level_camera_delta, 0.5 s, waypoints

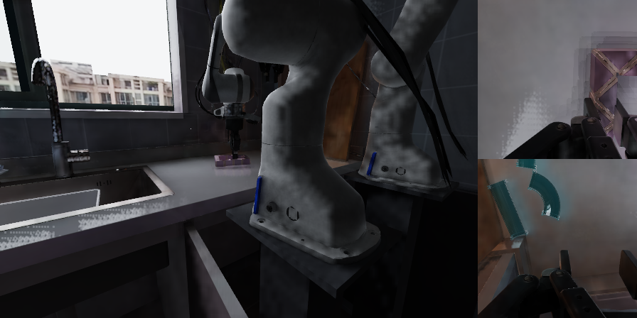R 153 -180 964, 0 100 -1, -89 0 -45, 44. L -18 154 839, 0 100 4, 18 4 -98, 15. Camera 183, 0 19 98, 100 0 0

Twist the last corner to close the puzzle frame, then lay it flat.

R499501500501500500501 L500508508500502501485
